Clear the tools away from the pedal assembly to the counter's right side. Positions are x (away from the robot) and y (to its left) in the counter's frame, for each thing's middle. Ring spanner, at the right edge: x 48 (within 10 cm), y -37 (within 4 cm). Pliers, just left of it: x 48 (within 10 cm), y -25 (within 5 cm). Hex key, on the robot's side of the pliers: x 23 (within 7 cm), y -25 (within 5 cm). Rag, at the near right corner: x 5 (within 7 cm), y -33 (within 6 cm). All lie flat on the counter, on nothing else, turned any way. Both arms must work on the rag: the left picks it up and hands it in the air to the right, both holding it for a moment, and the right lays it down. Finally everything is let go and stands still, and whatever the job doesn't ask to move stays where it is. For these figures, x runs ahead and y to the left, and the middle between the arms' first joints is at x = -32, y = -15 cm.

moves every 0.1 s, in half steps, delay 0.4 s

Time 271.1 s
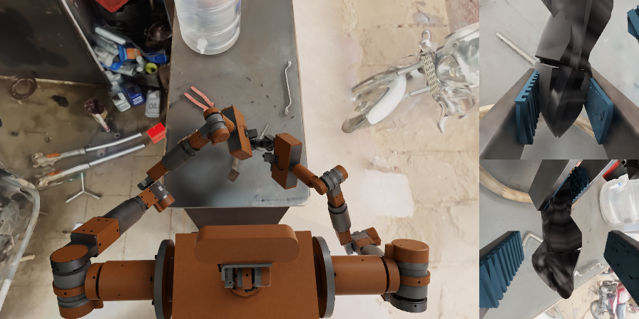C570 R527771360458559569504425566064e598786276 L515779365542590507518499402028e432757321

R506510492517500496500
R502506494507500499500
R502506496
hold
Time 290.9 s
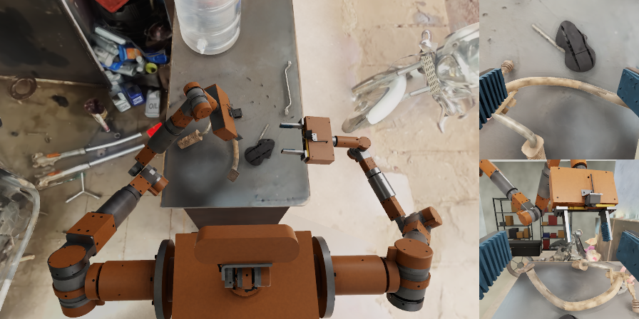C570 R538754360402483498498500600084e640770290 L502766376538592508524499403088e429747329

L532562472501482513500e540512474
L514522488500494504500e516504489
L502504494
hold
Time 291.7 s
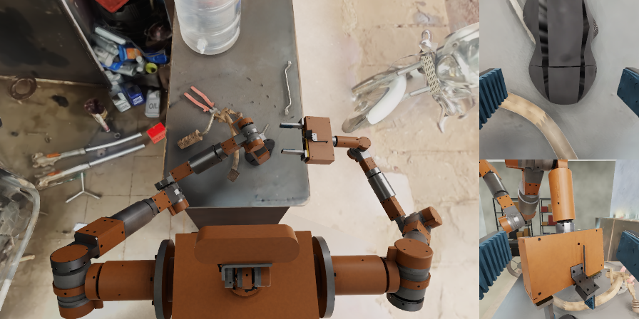C570 R538754360402483498498500600084e640770290 L518798366514599510557500418088e446753318

L503592497e496524479
L498546495e497514488
L499508497
hold
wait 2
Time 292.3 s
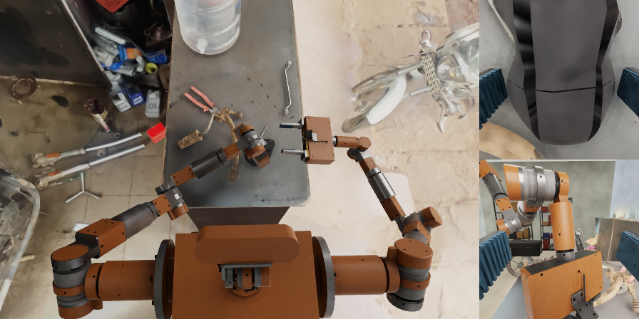C570 R538754360402483498498500600084e640770290 L519811367514598510558500418088e446756316

L500500500500500500460
L500500500500500500460
L500500500500500500460
L500500500500500500460
L500500500500500500460
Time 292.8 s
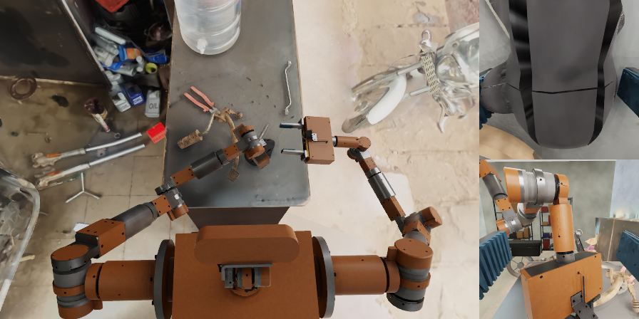C570 R538754360402483498498500600084e640770290 L519812367514598510557500418088e446757316

L500500500500500500460
L500500500500500500462
L500500500500500500462
L500502500500500500462
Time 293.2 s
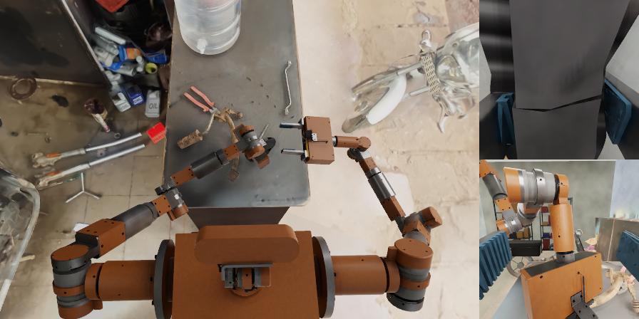C570 R538754360402483498498500600084e640770290 L519812367514598510557500418040e446757316

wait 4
L500476500
L500452500
L498436499507504490490
L497428497513508480490e473530482
L493434495515508476490e470538474
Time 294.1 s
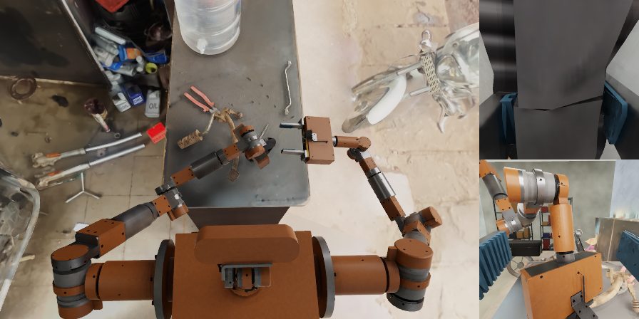C570 R538754360402483498498500600084e640770290 L519811367514599510557500418038e446757315

L493446491515508476490
L493472495507506488490
L496496498
hold
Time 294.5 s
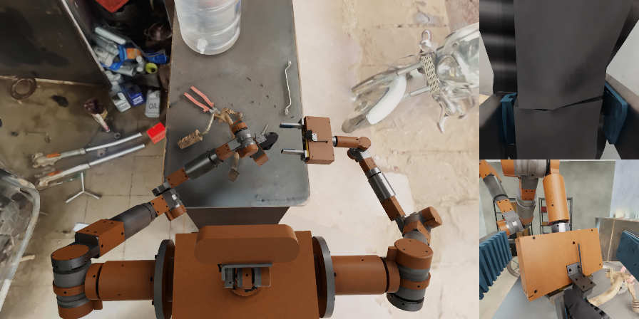C570 R538754360402483498498500600084e640770290 L519797366525596516554500416038e443759315

hold
hold
L496488498503504488490
L495474496508508477490
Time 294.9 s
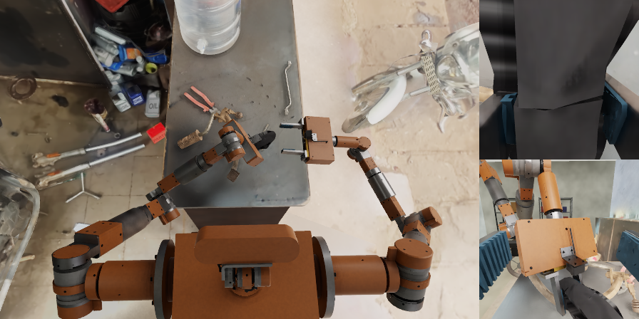C570 R538754360402483498498500600084e640770290 L517792365532593519552500414038e437763312

L491472496507510473490
L489476495508512471490
L490476498508512471490e456534466
L491480496508512471490e459532463
L493480497509510469490
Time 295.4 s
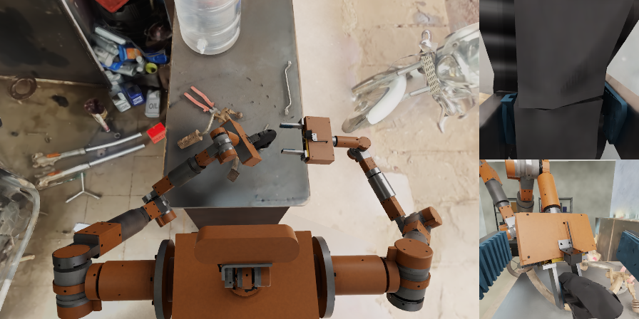C570 R538754360402483498498500600084e640770290 L517788365543588521547497412038e433766310

L492482494508510471490
L491482496508512471490
L493480497508512471490
L490482498508510471490
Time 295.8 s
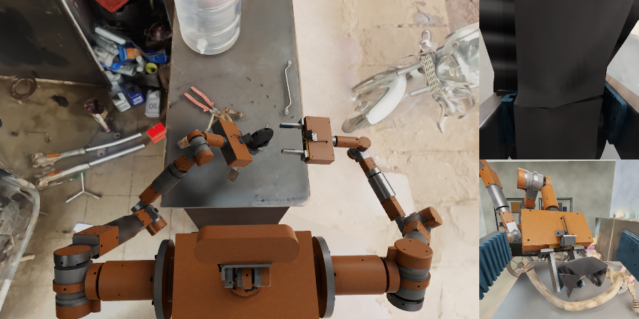C570 R538754360402483498498500600084e640770290 L516782364565573521537494407038e423773304

L491482496506512470490
L491482496508512471490
L492480499508510471490
L490480498506510470490
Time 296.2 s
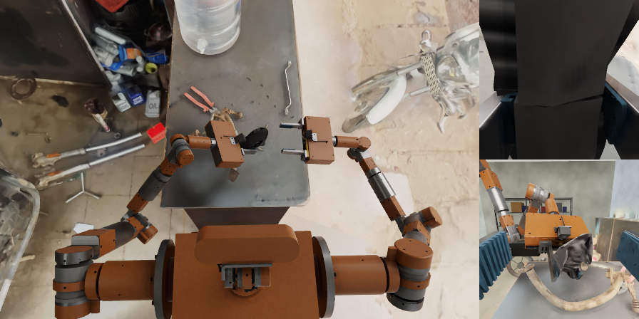C570 R538754360402483498498500600084e640770290 L516777363582554518526492404038e414777297

L490478498508512471490
L490478498508512471490
L492476499508510471490
L493474497507510473490
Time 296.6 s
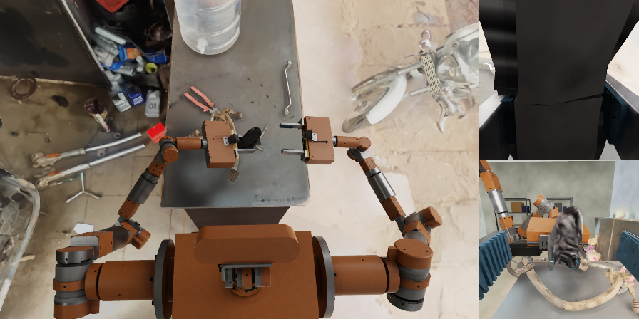C570 R538754360402483498498500600084e640770290 L515771362593534513516494401038e408780292

L491472496507510475490
L494484499504504486490
L499498502
hold
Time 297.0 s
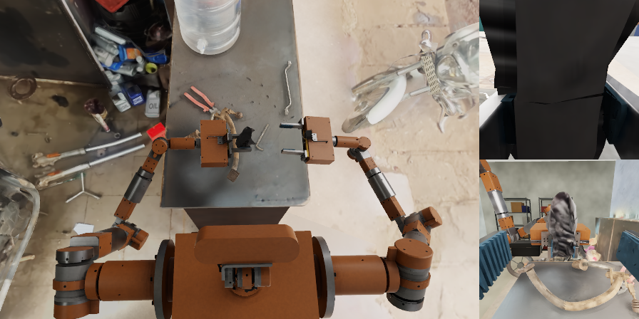C570 R538754360402483498498500600084e640770290 L512765361600509505505498400038e405780290

hold
hold
R470496500500496500500
R442492499500492500500
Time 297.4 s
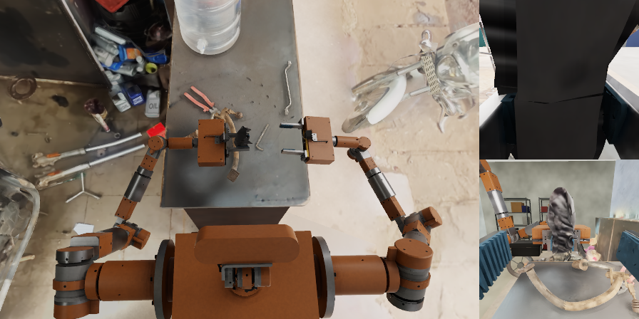C570 R538754360402483498498500600084e640770290 L511763361600500502502500400038e406781290

R444490500500492500500
R442488499500492500500e452510525
R434488497500492500500e443512526
R442488499499494502500
R446488499500494500500
R447490497
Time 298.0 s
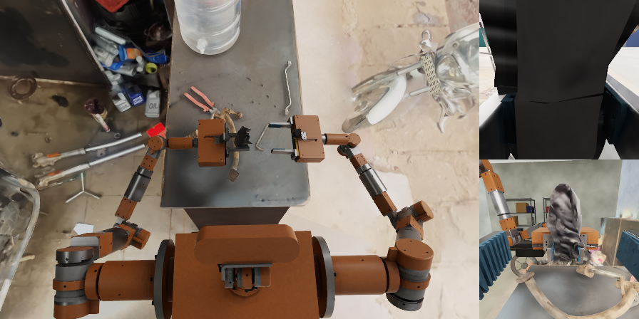C570 R528753360402483494493500600084e634770295 L511763361600500502502500400038e406781290

R454490495502496501500
R465492496
R480496500
R485498500
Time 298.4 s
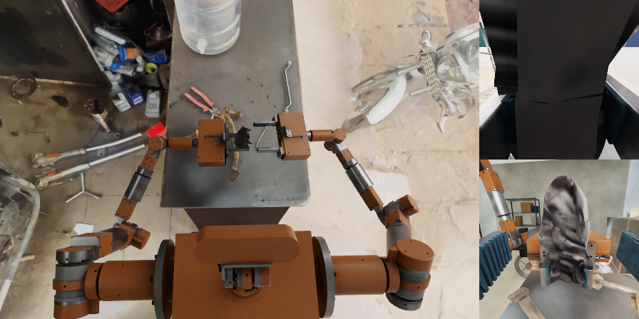C570 R515751360402483489489500599084e625772300 L511763361600500502502500400038e406781290

R481496498
R482496497
R486498496
R488496497
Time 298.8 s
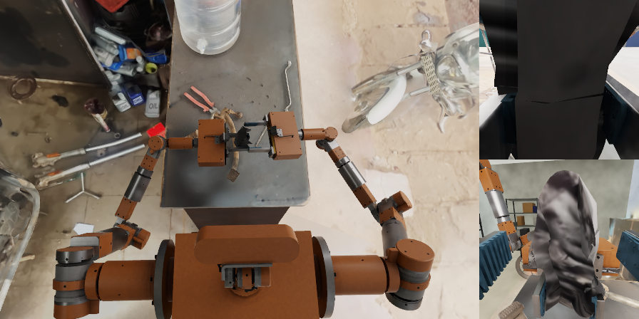C570 R509750359402483488488500599084e620772302 L511763361600500502502500400038e406781290

R489498500
R490498498
R490498498
R489498500
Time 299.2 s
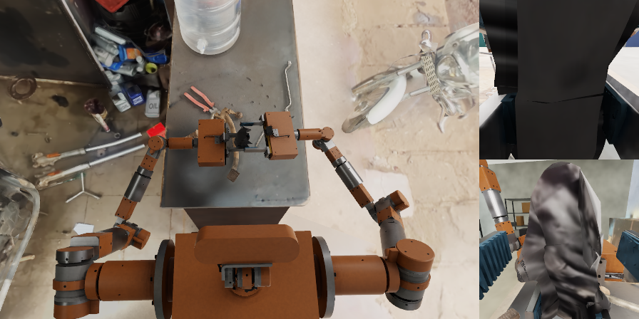C570 R505750359402483488488500599084e618772303 L511763361600500502502500400038e406781290

R494498499
hold
hold
hold
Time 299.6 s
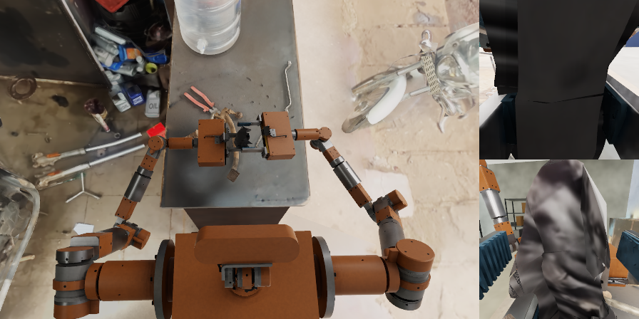C570 R503749359402483488488500599084e617772303 L511763361600500502502500400038e406781290

R496500498
R492498499
R490498498
R494500499
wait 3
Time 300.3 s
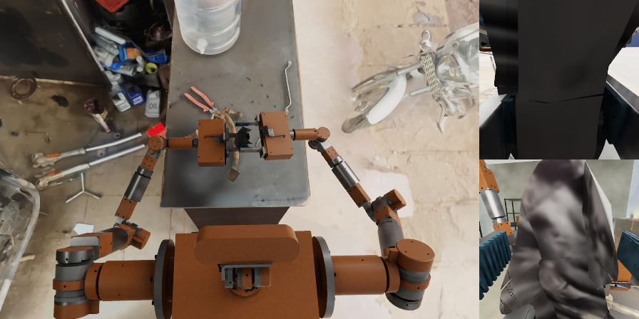C570 R502749359402483488488500599084e616772303 L511763361600500502502500400038e406781290

hold
R498500499500500500492
R500498500500500500492
R500500500500500500485
R500500500500500500485
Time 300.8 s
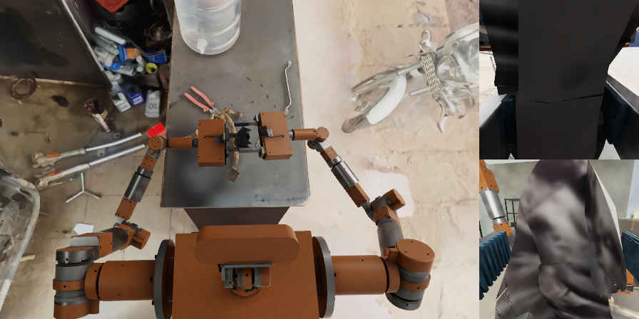C570 R501749359402483488488500599084e616772303 L511763361600500502502500400038e406781290

R500500500500500500485
R500500500500500500485
R500500500500500500485
R500500500500500500485
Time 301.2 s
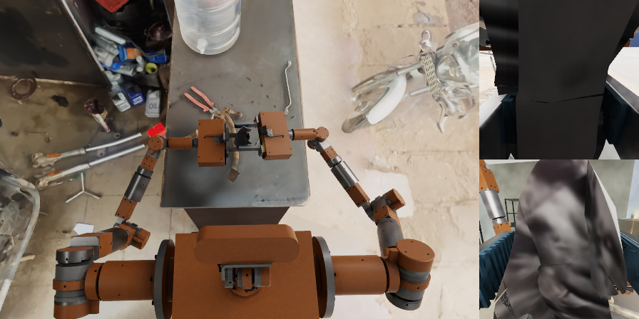C570 R501749359402483488488500599072e616772304 L511763361600500502502500400038e406781290

R500500500500500500485
R500500500500500500485
R500500500500500500492
R500500500500500500492
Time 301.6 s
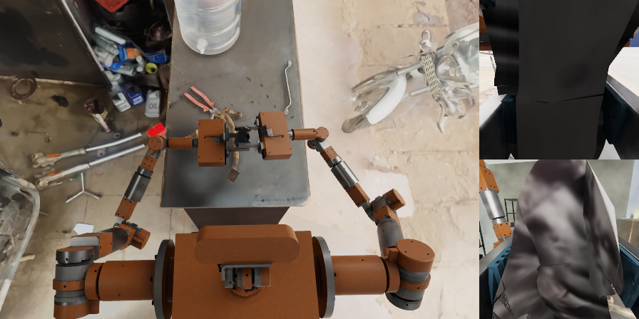C570 R501749359402483488488500599051e616772304 L511763361600500502502500400038e406781290

R500500500500500500492
hold
hold
hold
